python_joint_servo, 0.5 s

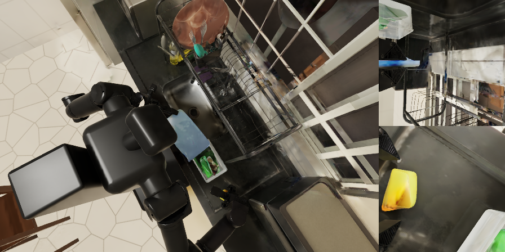R joints 18 -52 1 -96 51 -28 68, 252 -415 22, 0 0 -100, 81 59 0, 91. L joints 50 20 19 -115 91 50 -35, 218 155 210, 67 -74 -3, 5 1 100, 10. Camera 118 -183 1310, 12 21 -97, 87 -49 0
right.servo_j([0.311, -0.910, 0.023, -1.679, 0.885, -0.497, 1.183])
right.gripper.move(0.091)
left.servo_j([0.873, 0.346, 0.333, -2.014, 1.592, 0.871, -0.615])
left.gripper.move(0.010)

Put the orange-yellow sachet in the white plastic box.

right.servo_j([0.297, -0.897, 0.044, -1.655, 0.906, -0.500, 1.161])
left.gripper.move(0.000)
